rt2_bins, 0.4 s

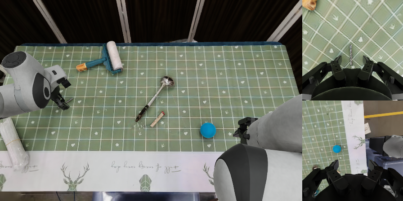R 329 -259 302, -2 0 -100, -100 3 2, 85. L 525 391 40, -1 0 -100, -71 -70 0, 63. Camera 241 -44 853, 37 5 -93, 9 -100 -2

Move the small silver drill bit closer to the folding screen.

0 128 128 128 128 128 128 0 128 130 119 128 127 128 130
